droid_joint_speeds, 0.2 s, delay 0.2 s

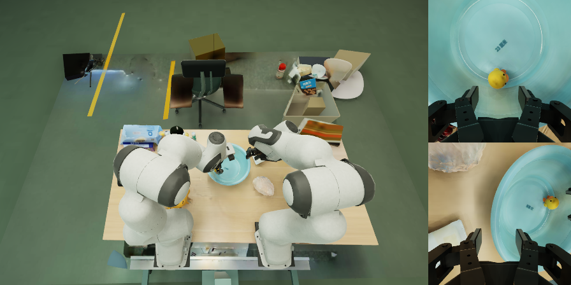R joints 2 -6 4 -157 41 144 103, 378 -163 123, -2 38 -93, -4 92 38, 45. L joints 10 4 -41 -155 7 158 -13, 342 31 82, 0 0 -100, -94 -35 0, 52. Camera -111 44 1237, 46 0 -89, -1 -100 0

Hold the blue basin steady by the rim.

[0.02, 0.01, -0.02, 0.00, 0.01, 0.01, 0.00, 0.47, 0.00, 0.00, 0.00, 0.00, 0.00, 0.00, 0.00, 0.38]
